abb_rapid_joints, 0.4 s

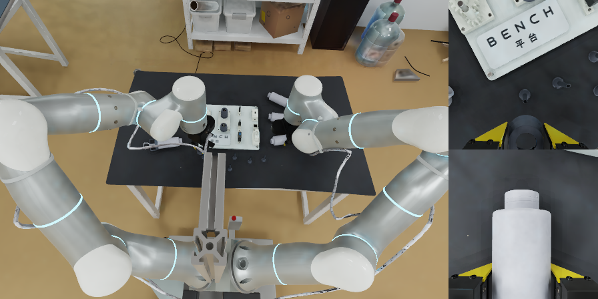R joints 36 -35 -34 128 -45 52 -53, 551 -271 18, 0 1 -100, 98 20 0, 43. L joints -37 -37 28 114 36 39 -10, 431 117 105, 0 0 -100, -50 -87 0, 31. Camera -95 20 1034, 49 0 -87, 4 -100 3
T_ROB_R: MoveAbsJ [36.1,-35.2,-33.9,128.5,-45.5,52.4,-52.9], vmax, fine, tool0;
T_ROB_R: g_MoveTo 43.0;
T_ROB_L: MoveAbsJ [-36.6,-37.2,27.8,113.8,35.5,38.8,-10.4], vmax, fine, tool0;
T_ROB_L: g_MoveTo 31.4;

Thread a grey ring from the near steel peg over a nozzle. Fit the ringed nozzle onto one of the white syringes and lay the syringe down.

T_ROB_R: g_MoveTo 28.3;
T_ROB_L: MoveAbsJ [-36.0,-37.7,27.9,114.0,35.8,39.8,-10.6], vmax, fine, tool0;
T_ROB_L: g_MoveTo 20.4;
